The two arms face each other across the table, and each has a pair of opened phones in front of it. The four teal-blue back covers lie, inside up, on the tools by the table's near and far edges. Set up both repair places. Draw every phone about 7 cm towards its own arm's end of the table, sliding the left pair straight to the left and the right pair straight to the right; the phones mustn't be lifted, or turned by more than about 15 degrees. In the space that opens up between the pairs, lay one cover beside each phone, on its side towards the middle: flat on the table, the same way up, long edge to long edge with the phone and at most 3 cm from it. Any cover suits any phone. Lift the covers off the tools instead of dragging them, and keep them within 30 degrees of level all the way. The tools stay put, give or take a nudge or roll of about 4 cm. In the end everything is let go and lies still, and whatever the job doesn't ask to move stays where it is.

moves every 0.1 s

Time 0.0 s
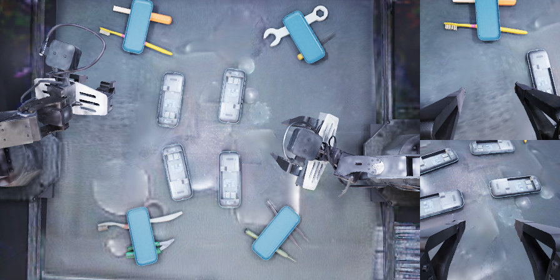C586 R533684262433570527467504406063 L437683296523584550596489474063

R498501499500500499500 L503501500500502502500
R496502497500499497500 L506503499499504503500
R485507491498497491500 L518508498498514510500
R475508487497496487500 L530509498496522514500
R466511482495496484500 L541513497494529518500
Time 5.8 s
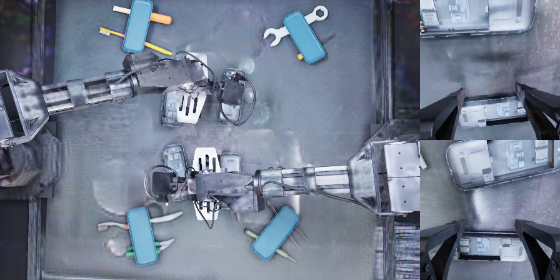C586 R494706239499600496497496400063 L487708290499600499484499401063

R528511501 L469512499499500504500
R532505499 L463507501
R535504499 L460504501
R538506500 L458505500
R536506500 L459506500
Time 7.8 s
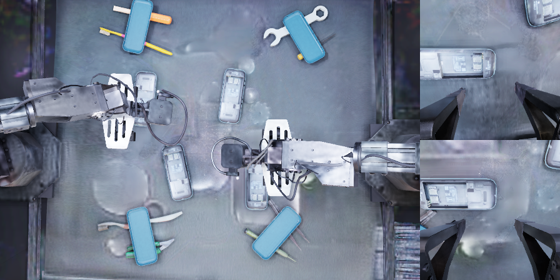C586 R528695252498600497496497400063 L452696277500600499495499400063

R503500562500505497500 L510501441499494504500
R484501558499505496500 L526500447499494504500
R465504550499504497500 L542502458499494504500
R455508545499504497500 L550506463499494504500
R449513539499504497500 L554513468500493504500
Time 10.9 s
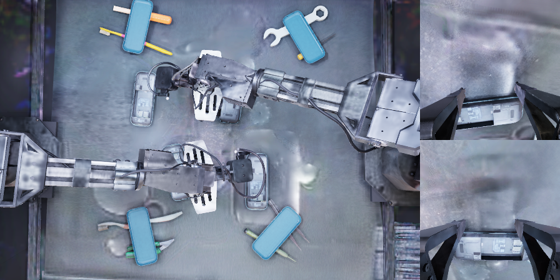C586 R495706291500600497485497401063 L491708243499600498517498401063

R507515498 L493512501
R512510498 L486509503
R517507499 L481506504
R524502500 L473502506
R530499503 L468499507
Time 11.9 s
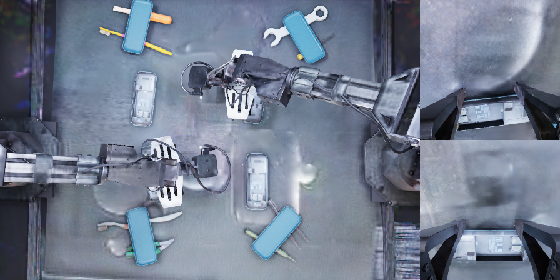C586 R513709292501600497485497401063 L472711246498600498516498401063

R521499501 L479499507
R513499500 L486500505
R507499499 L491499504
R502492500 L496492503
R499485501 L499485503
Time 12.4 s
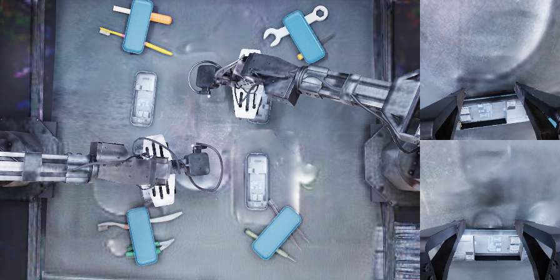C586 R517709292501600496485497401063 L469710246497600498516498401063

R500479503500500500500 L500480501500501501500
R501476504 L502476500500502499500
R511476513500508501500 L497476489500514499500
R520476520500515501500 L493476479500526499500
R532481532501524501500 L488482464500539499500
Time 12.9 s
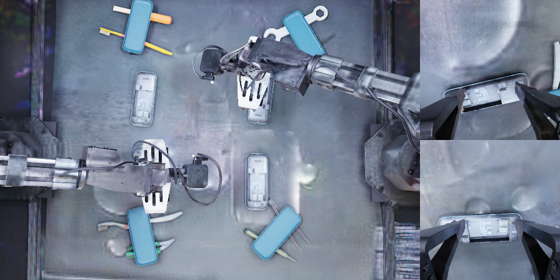C586 R519701296501600496477496403063 L468703244496600498502498400063

R541489537500529500500 L485488455500547499500
R547496540500531500500 L484493452500551499500
R549499540500531500500 L482496452500552500500
R548501539500532500500 L481499453500552500500
R547502539500532500500 L481500453499552500500
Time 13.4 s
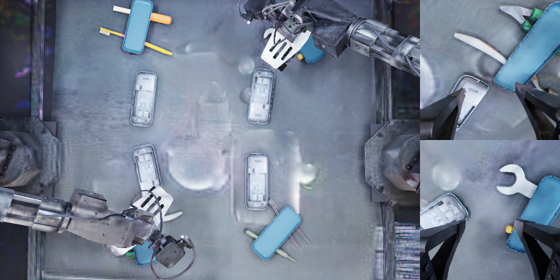C586 R540699317499600497430497429063 L461700220496600501425498434063

R543503535500529500500 L483502456499548500500
R540503532500526500500 L485504460499543500500
R527504520500517500500 L490506472500529500500
R518505510499510500500 L493507483500517500500
R508505502499504499500 L498505493500507500500
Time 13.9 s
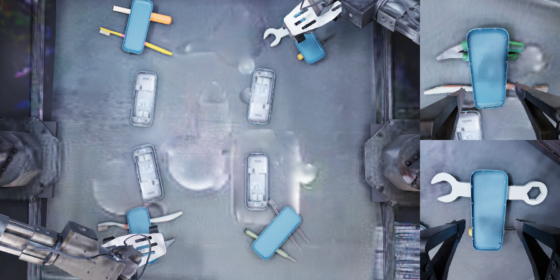C586 R553699330497600498412496453063 L455701206497600502403498478063

R504505498 L499504499
R502505496 L499503501
R502505496 L499502501
R502505497 L499502501
R502505497 L499502501
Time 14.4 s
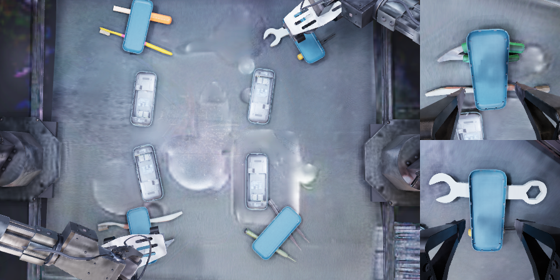C586 R554699330497600498411496454063 L456701206498600502402498479063

R502503497 L499502501
R501502498
hold
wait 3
R499506499 L499507500
R499512499 L500513499
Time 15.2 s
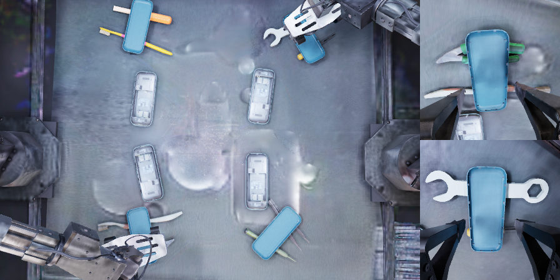C586 R554701329498600497411497454063 L456703206498600502402498479063

R499511499 L500511500
R499505499 L498507501
R499502499 L497504502
L497502501
L497502502
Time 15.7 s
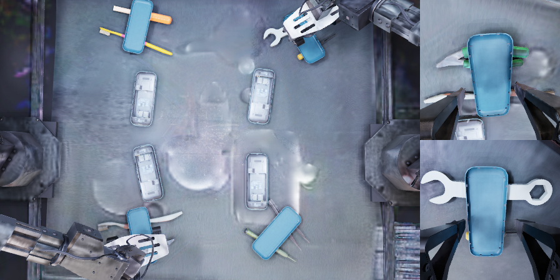C586 R554703329498600497411497454063 L456704206498600502402498479063

L497502502
L498502501
hold
R500506500 L500505500
R500512500 L500510500
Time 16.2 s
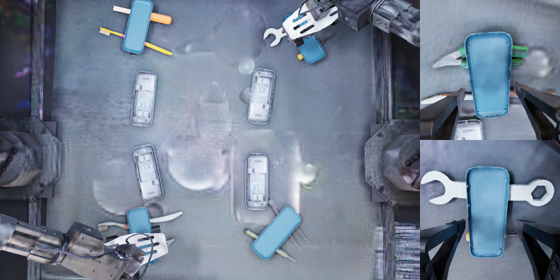C586 R554704329498600497411497454063 L456706206497600502402498479063

R500513500 L500511500
R500511500 L500511500
R500507500500500501479 L500507500500500501479
R500503499500500501479 L500503500500500501479
R500500500500500500488 L499501501500500500488
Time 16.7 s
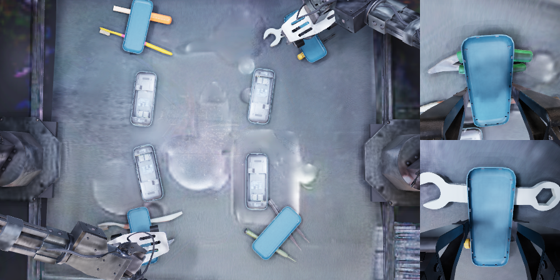C586 R554708329497600497411497454050 L455709206497600502402497479050

R500500499500500500493 L500501501500500500492
R500500499500500500493 L500500500500500500492
R500500499500499500493 L500500500500500500492
R499493502 L502494499
R497487504 L504487498
R496482503500500500490 L505482499
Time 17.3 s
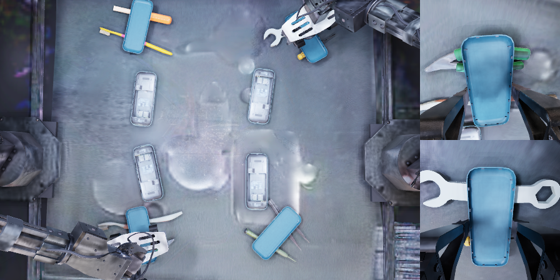C586 R554707328499600496411497454050 L455708206495600503402496479050

R493477503 L508478499
R481475494502506501490 L514475510
R470472486503511502490 L519474521498500497490
R456475473503515502490 L526478536498499497490
R448479466502517502490 L529482545499499497490
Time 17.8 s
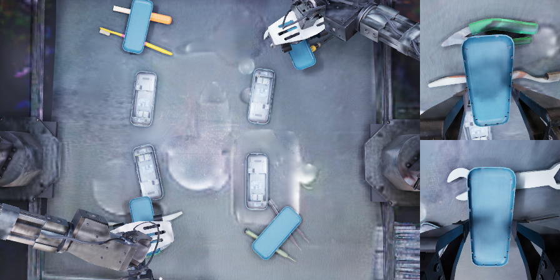C586 R545701321499600496405498469050 L459702215494600503402495481050

R444484463502519502490 L531486549499499497490
R443487462502520502490 L531488550499499497490
R444494462502520502490 L531493550499499497490
R445500461501520501490 L531498551
R449505464501518501490 L528505547
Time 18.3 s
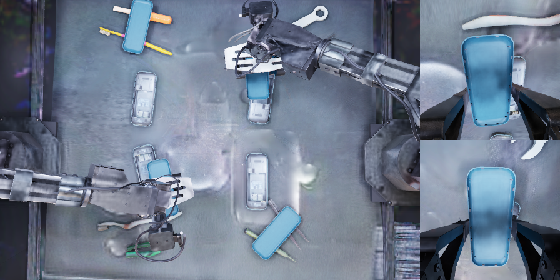C586 R522699304497600498400497502050 L470701237495600502402496480050

R453509467501516501490 L525509543
R467510479501511501490 L520509530
R478509489501507502490 L515508518
R488504499501503502490 L510503508
R493499502 L507499503
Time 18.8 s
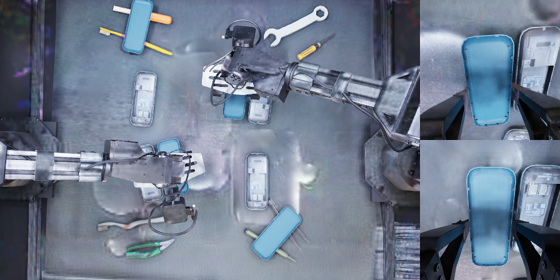C586 R512705295497600499401497515050 L474706247495600502402495480050

R495496503 L506496501
R495495503 L506496501
R495495503 L506496501
R495495503 L505498501
R497497502 L503498501
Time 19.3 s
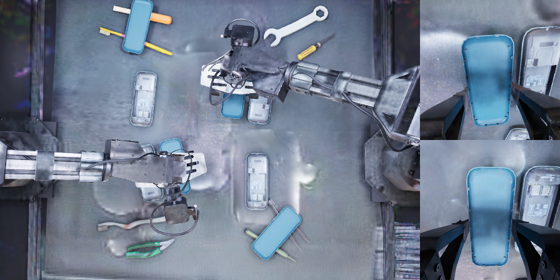C586 R511704295496600499401496515050 L475705247496600502402497480050

R498498501 L502499501
R499498501
hold
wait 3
R500505500 L499504500
R500509500 L499509500
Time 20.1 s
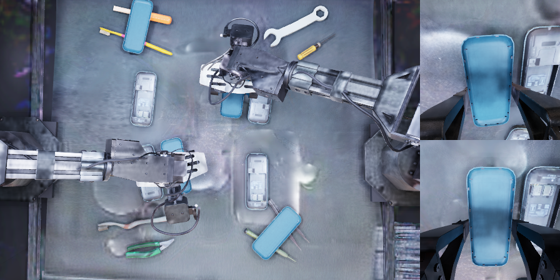C586 R510704296495600500401495515050 L476705247497600502402497480050

R500513500 L499513500
R501516499 L498516500
R503514499 L495514500
R504512498 L495511500
R504508498 L494507500
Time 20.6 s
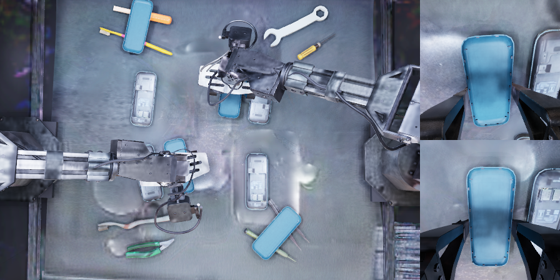C586 R510708296494600500401494516050 L477709247498600502402498480050

R504506498 L494505500
R504505498 L494504500
R504504498 L494504500
R504504498 L495504500
R504504498 L496503500
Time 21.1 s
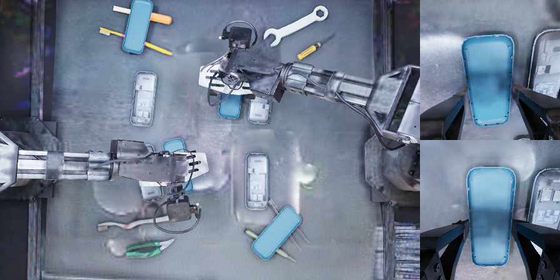C586 R510708296495600500401495516050 L476710247497600502402497480050

R504504498499500499514 L497502500500501500514
R502503499499500499514 L498501500500501500514
R501501499499500500511 L499500500500500500510
R500500500 L500500500
R500500500 L500500500
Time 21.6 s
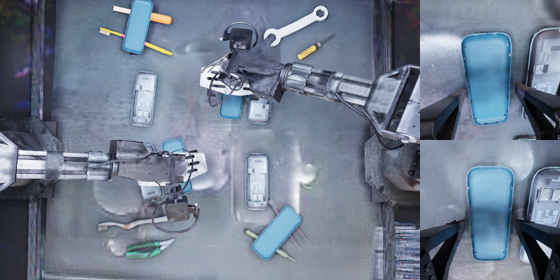C586 R511709296496600499401496516062 L476711247496600502402497481062

L500499500
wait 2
R499493501 L501492500
R498487501 L502485500
R498479500501499500500 L502478501500499500500
R497472500501497501500 L504471502500497498500
R503468489501487502500 L499468514500486497500
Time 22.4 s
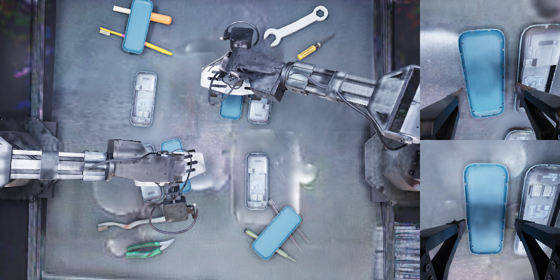C586 R512706295498600497401499513063 L474706248493600502403494478062

R508468479502477503500 L493469525500475497500
R516476462501466503500 L485476540500463497500
R522484451501459502500 L477485549500455498500
R524490445501455502500 L475491554500451499500
R524493444501454502500 L476493554500451499500
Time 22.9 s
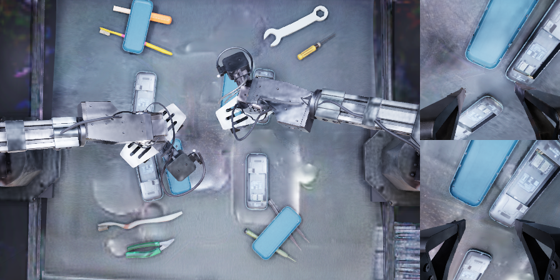C586 R519699277498600496410497456063 L466700267494600500433496426062

R523495444501454502500 L478494555500451499500
R521496444501454501500 L479494555501451498500
R520497443501454501500 L481493556501450498500
R518497442500454501500 L483491557501451499500
R516497442500454501500 L486490558501451499500
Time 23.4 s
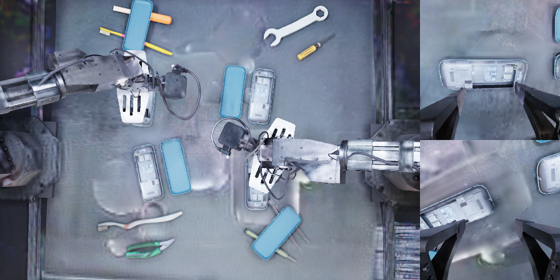C586 R528698251500600496462496407063 L456699292495600497505497400062

R514497442500454501500 L490488560501451498500
R512497440500454501500 L493491561501451498500
R511496439500454501500 L495492562501451499500
R508496439500454501500 L498494563501451499500
R506497439500453501500 L500495563501451499500
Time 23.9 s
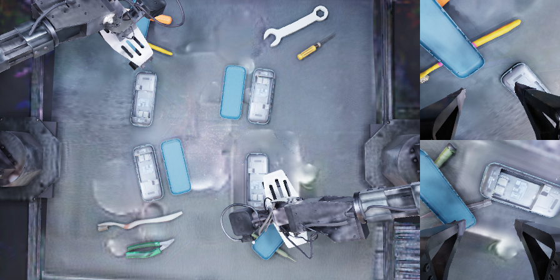C586 R533698223503600497534496406063 L452697318499600496574498433062

R501500444500457501500 L501500558501456499500
R498504448500462501500 L504503554501460499500
R497507463500474500500 L505506538501472499500
R496508476500485500500 L505506525501483499500
R496504488500494501500 L505502513501493499500
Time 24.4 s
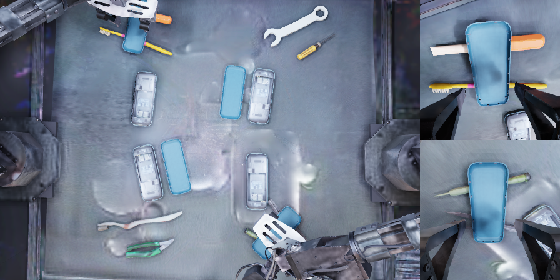C586 R535700207504600499571496429063 L451701334500600495596499473062

R496501493 L505498508502497499500
R497500495 L504496505
R497500495 L504495505
R497500495 L504495505
R498500495 L504495504
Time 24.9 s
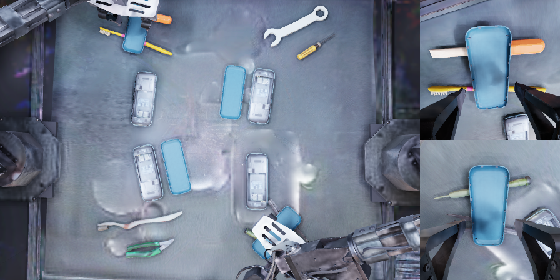C586 R534700206503600499572497430063 L452701335500600496597499475062

R498499496 L503495503
R498499498 L502496503
L501497502
L501498501
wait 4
R500506500 L501506500
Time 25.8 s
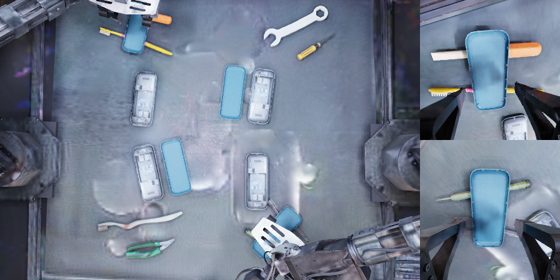C586 R534700205503600498572497431063 L452700336501600497597498475062

R500513499499500499500 L502513499
R500511499 L502512499
R502507501 L500510497
R502503502 L499508496
R503502502 L498507496
R503502502 L499506496
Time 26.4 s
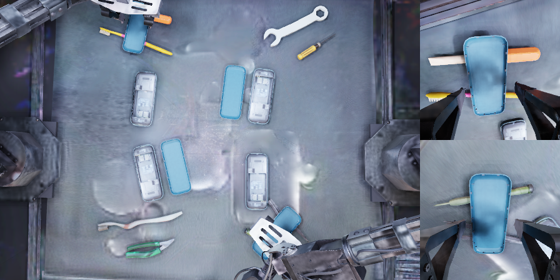C586 R533703204503600497572496431063 L453702337502600498597498476062

R503502502 L499506496
R503502502 L499506496
R502502502 L498504497
R501507502 L498507498
R500512501 L499511499
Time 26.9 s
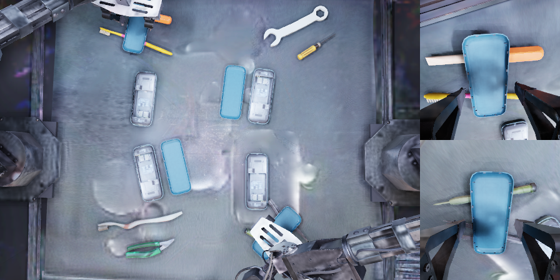C586 R534704205504600498572496431063 L453704336501600497597498475062

R500512501 L500511499
R500511501 L500510500
R500507501500500500480 L500506499500501499480
R500503501500500500480 L499503500500500499480
R500501501500500500488 L500501500500500500488
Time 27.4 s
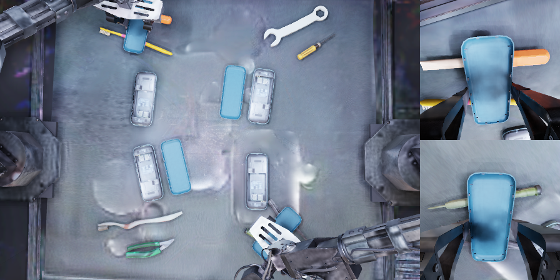C586 R534707205503600498573496431051 L453707336502600497597498475051

R500501501500500500492 L499500500500500500492
R500501501500500500492 L499500500500501500492
R501501501501500500492 L499500500500501500492
R498494499 L501494502
R495487498 L503489504
R494480499 L504484502
R492476500499499501490 L506481501
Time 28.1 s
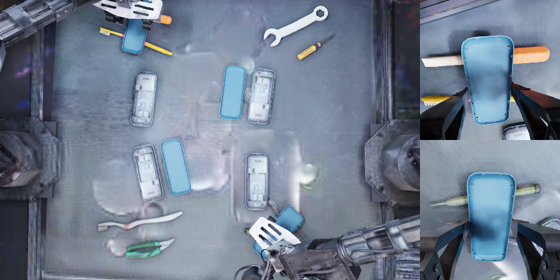C586 R534705205506600499573495432051 L452706336500600495597499475051

R482472510499491502490 L513480484501498499490
R473470521499485503490 L520476469502497498490
R462474534498479503490 L528479448502497498490
R456479542499474503490 L532486434501496498490
R454489546499472502490 L533493427501495498490
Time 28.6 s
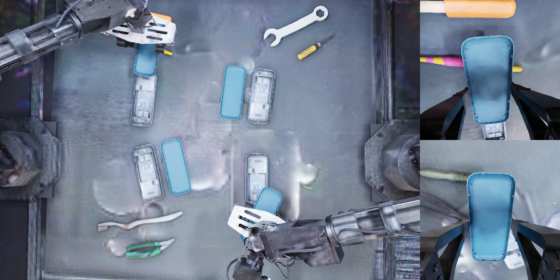C586 R525698215505600500589495455051 L460702320500600496598499481051

R454499546500471501490 L533499426501495498490
R457506543500473501490 L530502432501496499490
R460510540500475502490 L526505439501496499490
R472511527500484502490 L517503459501497499490
R481509516500491502490 L511502476
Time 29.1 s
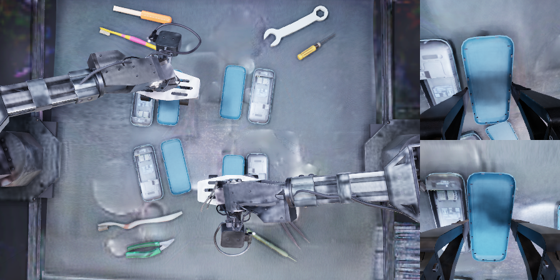C586 R510703234505600502600495495051 L473704290501600497599499487051

R489503505500496502490 L504500493
R492498500
R494496500
R494494500
R495495500
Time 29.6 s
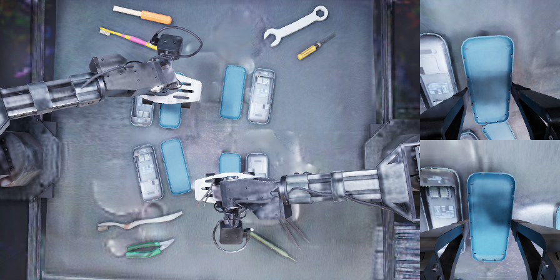C586 R508705235505600502600495497051 L474705289502600497599498487051

R495495499
R497495500
R498497500
R499497500
R499498500
R499498500
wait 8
R500503500 L500503500
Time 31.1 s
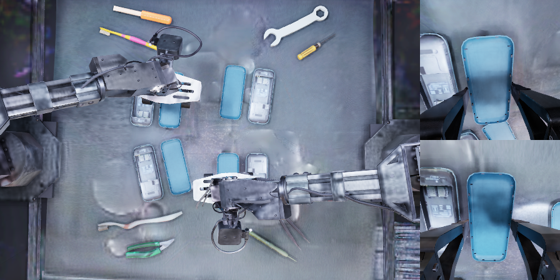C586 R507704235504600502600496498051 L474705289501600497599498488051

R499507499 L500507501
R500511499 L500512500
R501516499 L498516499
R504517500 L497516499
R506517500 L497513499
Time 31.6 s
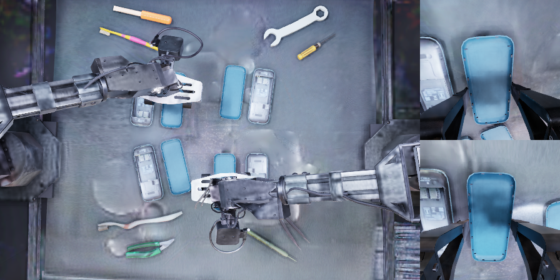C586 R506705235501600501600499498051 L475707290503600498599497488051

R506514500500500497490 L497510499
R507512500500500497490 L496508499
R506511500500500497490 L496507499
R507511500500500497490 L497507499
R507511500500500496490 L497506499
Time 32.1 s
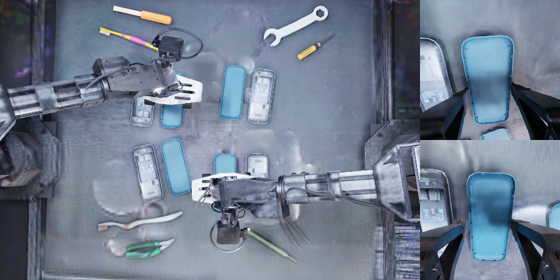C586 R506706235502600501600498498051 L474708290503600498599497488051

R505508500 L497505499
R503505500500500498514 L498503500500500501514
R502502500500500499513 L499502500500500500513
R502502500500500500510 L500501500500500500510
hold
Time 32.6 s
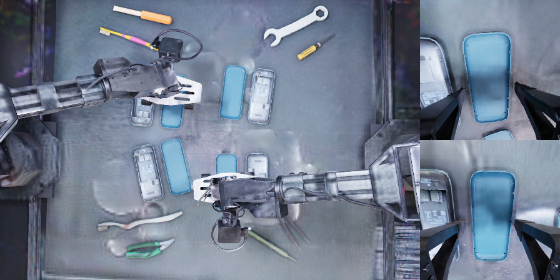C586 R507708235504600501600496498063 L474709289502600498599498488063

hold
hold
hold
R497493500 L503493501
R494486499 L505486502
R495479499 L505479502
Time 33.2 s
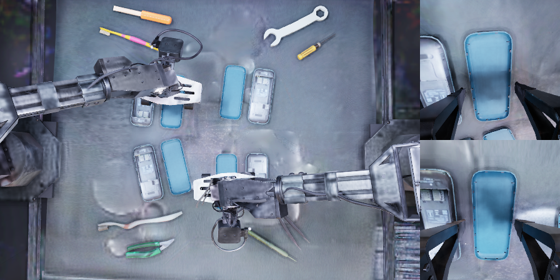C586 R508707235505600502600495498063 L473708289500600497599500488063

R497476499 L504476502
R510469502 L493469499
R522465502 L484464497501500497500
R542467504 L469466494
R554473505 L459471492500501498500
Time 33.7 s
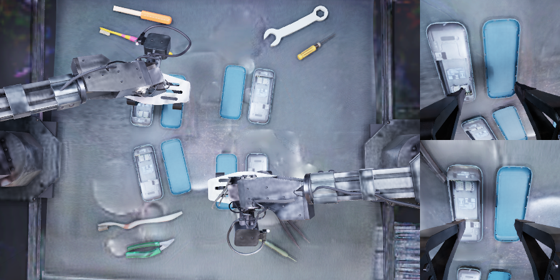C586 R518696236504600501600496498063 L466698287500600497599499488063

R561477506 L454476490
R562480506 L453479489
R562482505 L452481488500501499500
R562483505 L451481488
R559486504 L455483489500502499500
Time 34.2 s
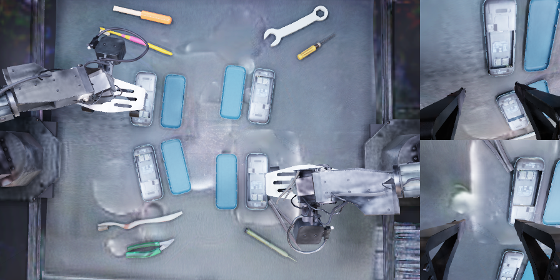C586 R542688239503600501600497498063 L447690283502600497599498486063

R554487503 L459486490
R538492501 L472491493
R523497500 L483495496
R511501499 L492499498
R505502498 L496500499
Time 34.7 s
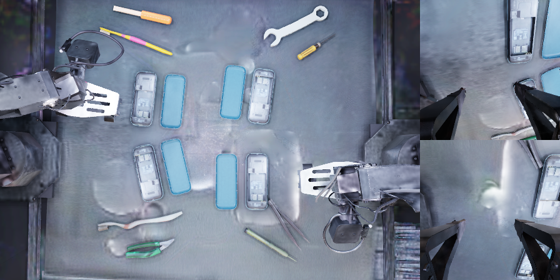C586 R557684240502600501600498498063 L436685280502600497599497485063

R502502498
R501502498
R501502498
R501502499
R500502499
